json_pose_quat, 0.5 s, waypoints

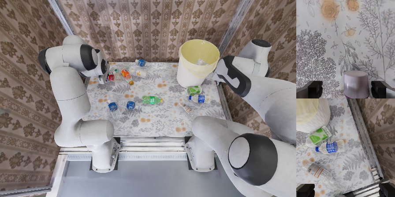R 272 -431 309, -2 -1 -100, -34 -94 2, 78. L 565 384 35, -2 0 -100, 100 -8 -2, 62. Camera -169 6 952, 49 2 -87, 0 -100 -3
{"right": {"position": [0.272, -0.431, 0.309], "rotation": [0.008, 0.985, -0.173, -0.010], "gripper": 0.078}, "left": {"position": [0.565, 0.384, 0.035], "rotation": [0.006, -0.735, -0.678, 0.009], "gripper": 0.062}}

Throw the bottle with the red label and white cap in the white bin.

{"right": {"rotation": [0.008, 0.985, -0.174, -0.010]}, "left": {"position": [0.576, 0.385, 0.025], "rotation": [0.001, -0.737, -0.676, 0.003], "gripper": 0.046}}
